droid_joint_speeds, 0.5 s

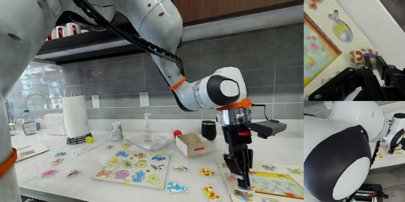R joints -10 29 -30 -120 2 139 -99, 405 -384 56, -22 -12 -97, -86 50 13, 13. Camera -8 -313 352, 88 46 -11, 46 -89 -7

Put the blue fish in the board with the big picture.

[-0.03, 0.05, 0.03, 0.01, 0.01, 0.04, -0.02, 1.00]
